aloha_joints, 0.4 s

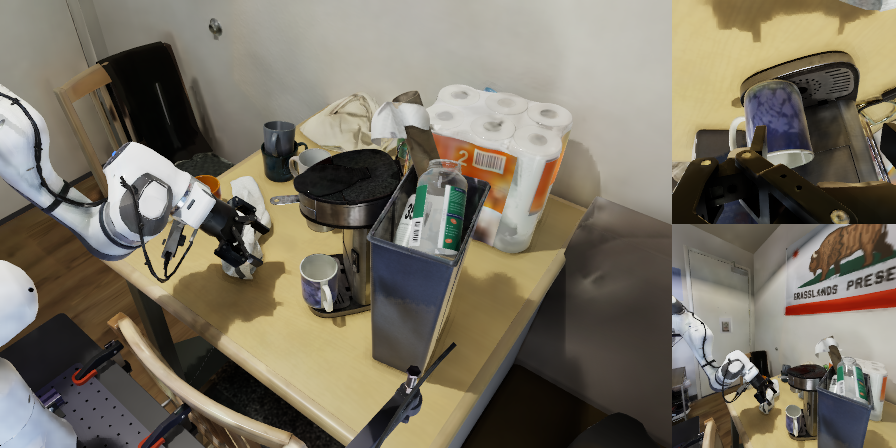R joints -97 -47 113 -149 3 183 84, 536 -15 137, 47 -50 -73, 81 56 13, 83. Camera 11 -627 936, 58 46 -68, 62 -78 0
[-1.691, -0.818, 1.975, -2.599, 0.055, 3.202, 1.467, 0.93]

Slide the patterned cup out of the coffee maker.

[-1.789, -0.905, 1.995, -2.583, 0.007, 3.243, 1.416, 0.98]
